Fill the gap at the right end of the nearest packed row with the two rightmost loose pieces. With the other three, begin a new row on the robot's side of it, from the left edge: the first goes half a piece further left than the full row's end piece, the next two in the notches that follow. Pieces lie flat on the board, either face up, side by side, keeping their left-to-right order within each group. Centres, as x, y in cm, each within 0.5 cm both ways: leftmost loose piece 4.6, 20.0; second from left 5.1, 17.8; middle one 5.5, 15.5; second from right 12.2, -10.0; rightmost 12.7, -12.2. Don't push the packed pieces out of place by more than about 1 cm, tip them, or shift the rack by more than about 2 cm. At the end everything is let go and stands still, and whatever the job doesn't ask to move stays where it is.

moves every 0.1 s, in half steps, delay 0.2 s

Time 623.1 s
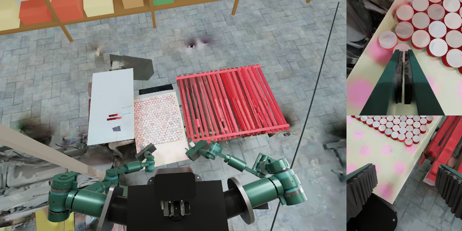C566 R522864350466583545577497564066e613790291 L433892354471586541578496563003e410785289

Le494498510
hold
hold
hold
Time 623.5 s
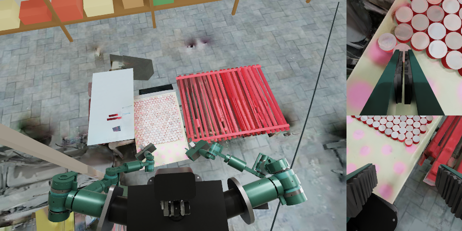C566 R522864350466583545577497564066e613790291 L433892354471586541578497562003e408785291

L504482496500510500500
L508464492500518500500
L527450479502526502506
L550440464502530502506
L570452451500534500509
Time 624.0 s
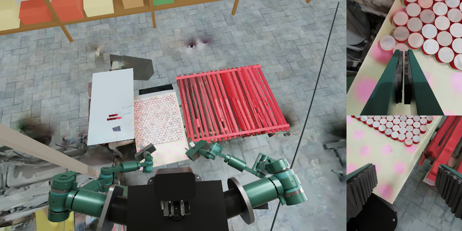C566 R522864350466583545577497564066e613790291 L434887353474586544583497555004e401786292

L585466444500536500507
L591482438502536500511
L595492439502538500508
L587502444500536502511
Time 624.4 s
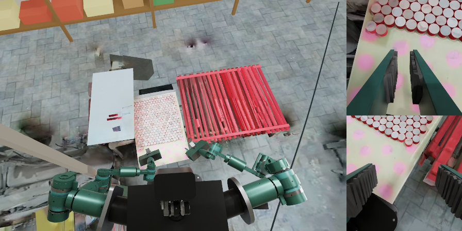C566 R522864350466583545577497564066e613790291 L450878342486585550595497532017e398787290

L579510450500532502508
L560520461500526500508e529502473
L543526472500522500500e523502475
L525526483500512500500
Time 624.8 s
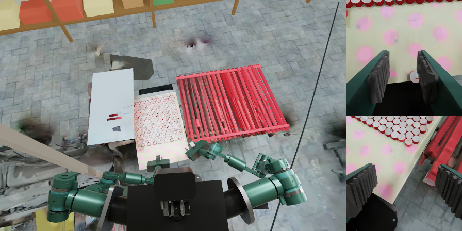C566 R522864350466583545577497564066e613790291 L469879330499585552600498506031e405788285

L506524494
L502512498
hold
hold
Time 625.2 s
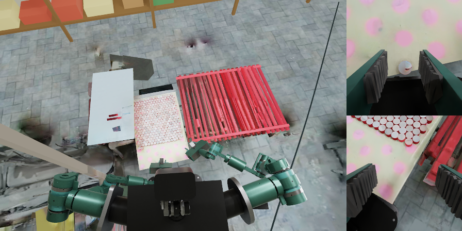C566 R522864350466583545577497564066e613790291 L473884328502585552600498499035e408788282

hold
L502508502
L502516502
L502522502
L504528502
